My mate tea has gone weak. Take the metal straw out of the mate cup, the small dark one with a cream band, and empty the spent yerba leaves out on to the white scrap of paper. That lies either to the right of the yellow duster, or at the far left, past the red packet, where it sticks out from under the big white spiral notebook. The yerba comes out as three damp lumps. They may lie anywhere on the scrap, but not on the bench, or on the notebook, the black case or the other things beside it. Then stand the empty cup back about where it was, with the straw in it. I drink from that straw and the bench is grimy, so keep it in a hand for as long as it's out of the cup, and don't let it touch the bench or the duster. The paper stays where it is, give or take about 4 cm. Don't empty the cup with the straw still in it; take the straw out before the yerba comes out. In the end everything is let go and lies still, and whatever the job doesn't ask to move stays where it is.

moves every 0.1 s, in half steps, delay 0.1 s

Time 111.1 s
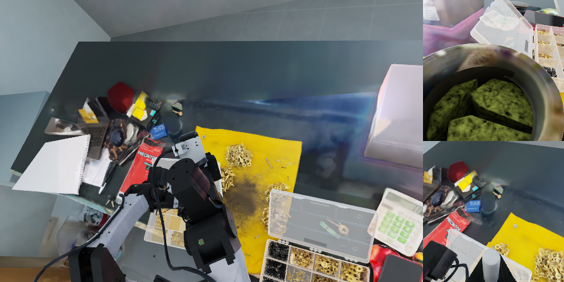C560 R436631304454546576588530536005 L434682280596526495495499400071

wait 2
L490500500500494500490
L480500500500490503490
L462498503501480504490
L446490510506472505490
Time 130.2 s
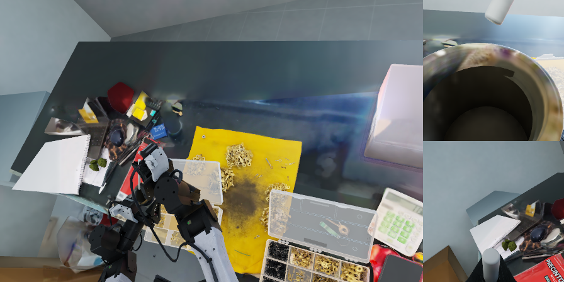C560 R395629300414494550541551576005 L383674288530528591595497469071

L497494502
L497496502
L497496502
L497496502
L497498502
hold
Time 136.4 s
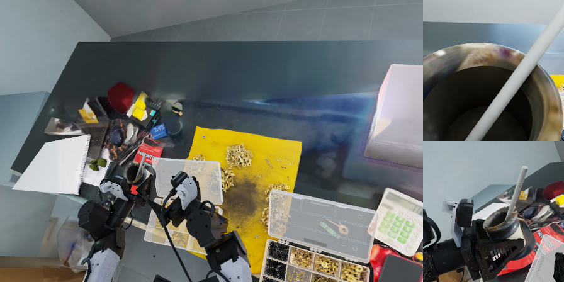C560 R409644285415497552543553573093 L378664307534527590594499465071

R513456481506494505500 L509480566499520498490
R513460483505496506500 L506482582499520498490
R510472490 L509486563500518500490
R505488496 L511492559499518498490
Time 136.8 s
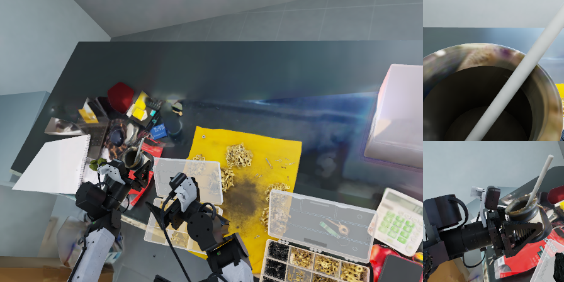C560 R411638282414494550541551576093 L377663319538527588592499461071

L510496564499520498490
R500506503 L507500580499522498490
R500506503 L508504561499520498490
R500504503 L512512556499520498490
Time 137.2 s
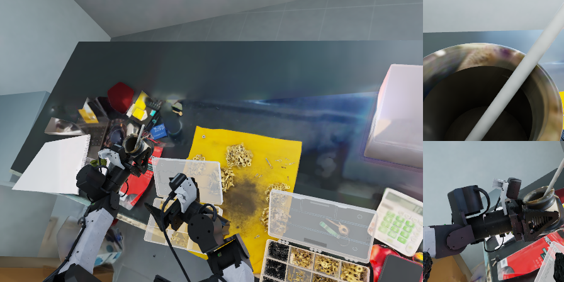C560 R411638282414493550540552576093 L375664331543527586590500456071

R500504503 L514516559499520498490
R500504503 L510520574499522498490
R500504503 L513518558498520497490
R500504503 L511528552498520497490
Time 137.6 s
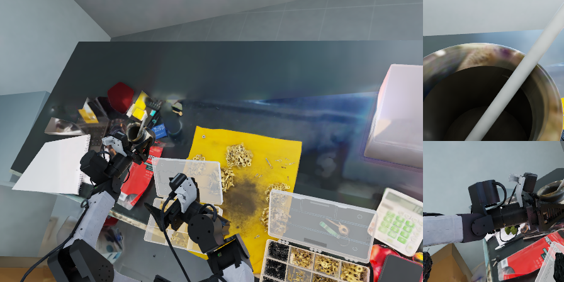C560 R411637282414493550540552576093 L374667343547527584587500451071

R500506503 L512534551498522497490
R500506503 L512542563498522497490
R500506503 L514540547495520496490
R500506503 L516548538495520496490
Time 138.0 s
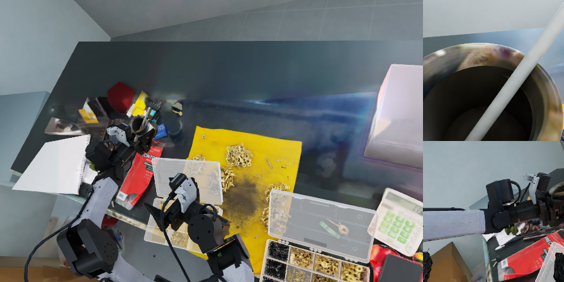C560 R411637282414493550540552576093 L372674353551527582585500447071

R500506503 L517554537496522495490
R500506503 L513562545498522497490
R500506503 L515558531495520496490
R498506501 L518564521495520496490
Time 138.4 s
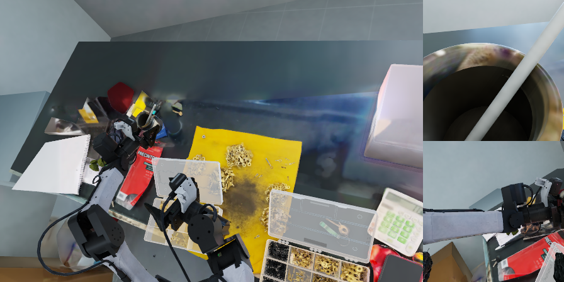C560 R411637282414493550540552576093 L371683361555527579582500443071

R498506501 L520566517496522495490
R498506501 L517574523499524496490
R498504501 L518566514498520497490
R498504501 L519572506498518497490
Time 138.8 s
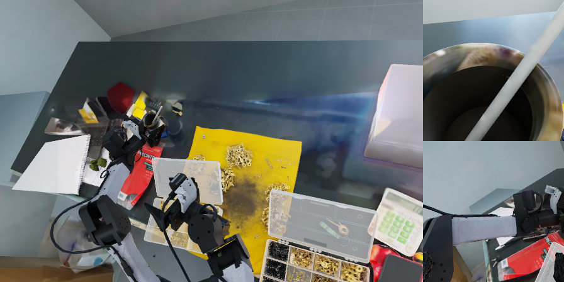C560 R411637282414493550540552576093 L371694365559527576579500438071

R498504501 L520572503498518497490
R498504501 L518554504500518497490
R498504501 L517544503500516497490
R498504501 L518532497502514496490
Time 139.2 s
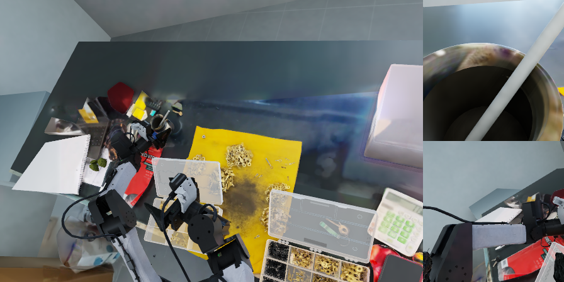C560 R411637282414493550540552576093 L371705366561529574577498436071

R498504501 L518518497502512496490
R498504501 L518516497502512496490
R498504501 L516512498505512496490
L516508498505512496490
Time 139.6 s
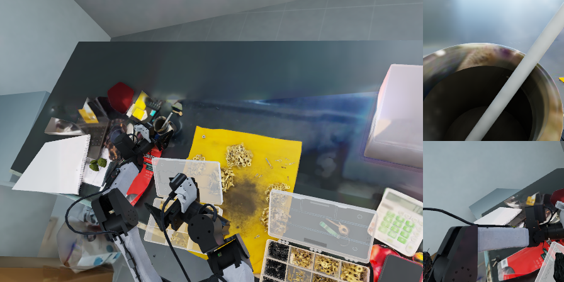C560 R411638282414493550540552576093 L372708366562529573577498436071

L516504498505510496490
L515504497502510496490
L516506495502510496490
L516506495500510497490
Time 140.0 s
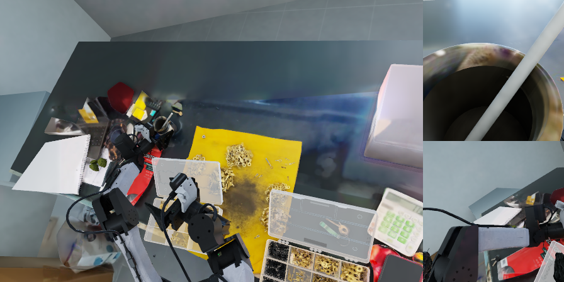C560 R411638282414493550540552576093 L372708367562528573576499436071

L516506495500510497524
L514504495500508497524
L512506496499506496521
L506512495
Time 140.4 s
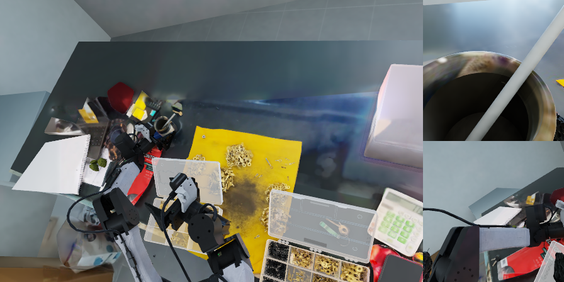C560 R411638282414493550540552576093 L373707367565526571574500433093

L502514496
L498514497
L491504492
L485498483
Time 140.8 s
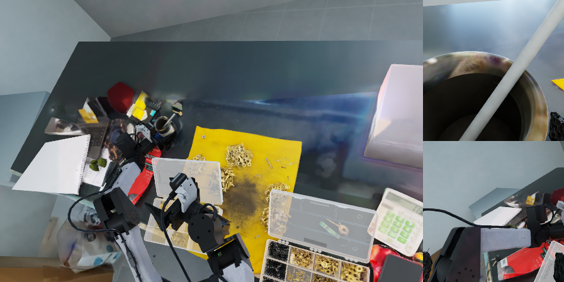C560 R411638282414493550540552576093 L374708366566525571573499432093

L468482467
L458468449
L443446440
L437410445
L446398453
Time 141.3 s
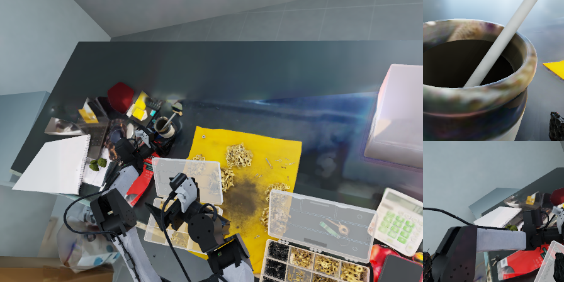C560 R411638282414493550540552576093 L368709359566527570573496432093

L462404458
L478424459
L484442462
L487458465494500499500
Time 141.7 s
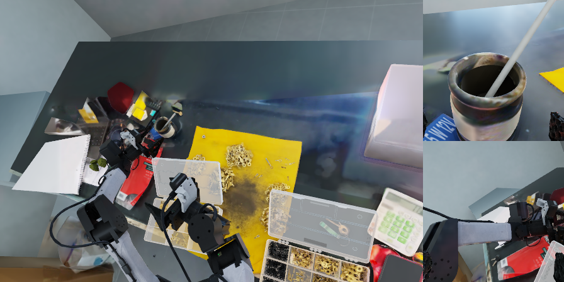C560 R411638282414493550540552576093 L364699356566525571573500432093

L486460468494500499500
L486456471
L486450471
L484444472
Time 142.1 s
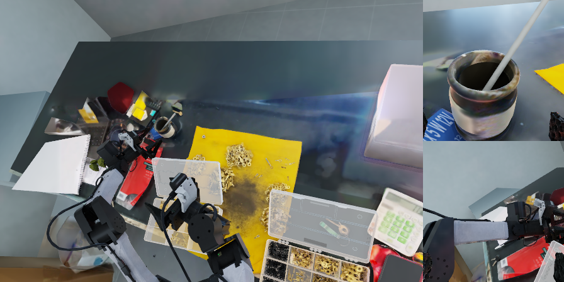C560 R411638282414493550540552576093 L363698354567526570572498431093

L485442473
L487446475
L487450475
L489456476
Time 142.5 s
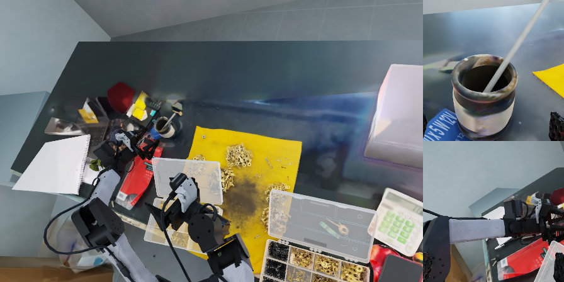C560 R411638282414493550540552576093 L361696353567526570572499431093

L490456480
L491456482
L493458480
L491456482
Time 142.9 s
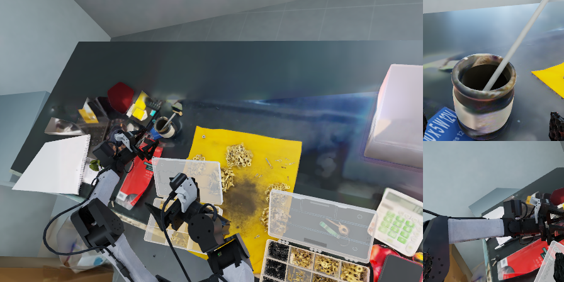C560 R411638282414493550540552576093 L361696353567526570572498431093

L491456482
L492460486
L496472488
L501492494
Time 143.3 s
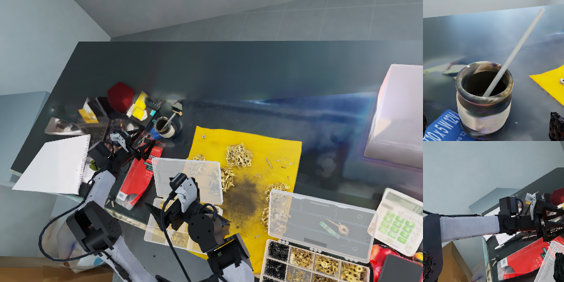C560 R411638282414493550540552576093 L360689351566526571573500432093

L505508496
L502512499
L503510500
L501506502
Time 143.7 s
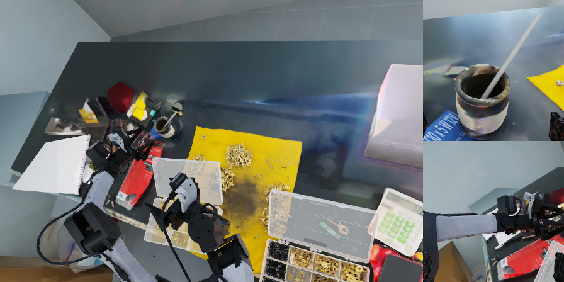C560 R411638282414493550540552576093 L360689351566526570573498432093

L501506502
L501506502
L501506502
L501506502
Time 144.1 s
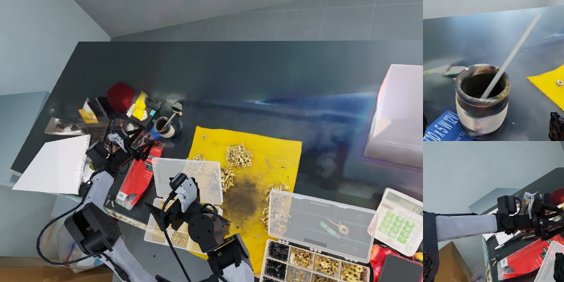C560 R411638282414493550540552576093 L360689351566526570573498432093

L501506502
L501506502
L501506502
L501506502
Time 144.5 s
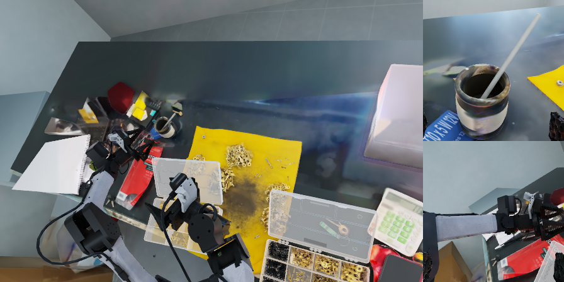C560 R411638282414493550540552576093 L360689351566526570573498432093

L501506502
L500504503
L498504501
L498504501
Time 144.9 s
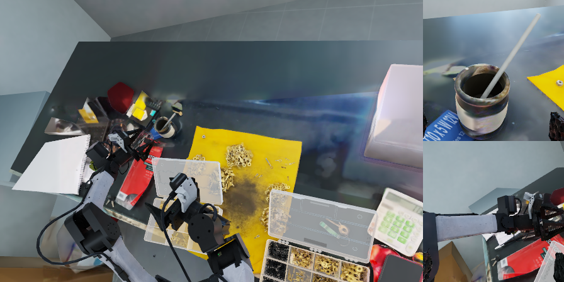C560 R411638282414493550540552576093 L360689351566526570573498432093

L500504503
L500504503
L498504501
L498504501
L498504501
L498504501
L498504501
done
